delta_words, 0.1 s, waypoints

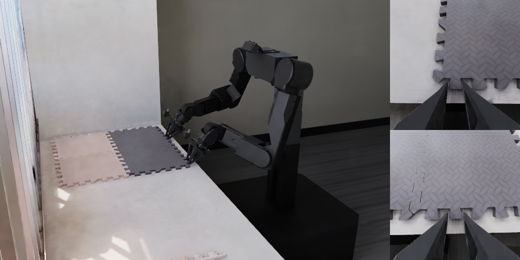R -140 783 2057, -62 76 -21, -33 0 94, 30. L -24 784 1749, -59 77 -23, -36 1 93, 30. Base. Camera 801, 0 34 94, 100 0 0

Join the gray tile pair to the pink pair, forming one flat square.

R left 1 up 2 near 1 tipaway 0 open 11 L down 1 near 1 tipaway 0 open 12 B500500500
